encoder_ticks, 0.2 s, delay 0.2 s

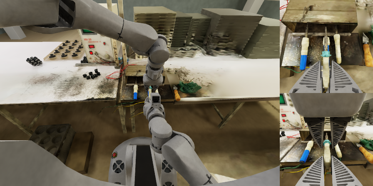R joints -105 -9 -33 -127 10 -34 -38, 270 -47 55, 92 1 -38, 1 -100 0, 22. L joints -20 10 120 -90 -167 5 59, 322 -47 80, 38 1 -93, 0 -100 0, 31. Camera -225 23 544, 75 0 -67, -1 -100 0
855,1949,1670,600,2159,1664,1611,22,1826,2167,3417,1023,144,2099,2716,31

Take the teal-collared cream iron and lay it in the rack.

843,1932,1693,579,2171,1659,1625,0,1821,2165,3411,1039,135,2115,2719,33
